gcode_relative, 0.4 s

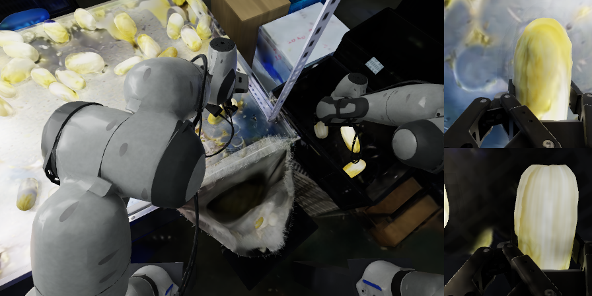R 677 -365 -180, 0 0 -100, 4 100 0, 56. L 626 128 30, 0 0 -100, 75 66 0, 56. Camera 132 140 830, 38 -1 -92, -2 -100 0

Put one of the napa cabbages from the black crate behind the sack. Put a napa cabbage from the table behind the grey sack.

T1 G91 G1 X0.1 Y-0.2 Z55.5 A0.0 B0.0 C0.0 S15.2
T2 G91 G1 X0.3 Y0.4 Z55.3 A0.0 B0.0 C0.0 S15.2
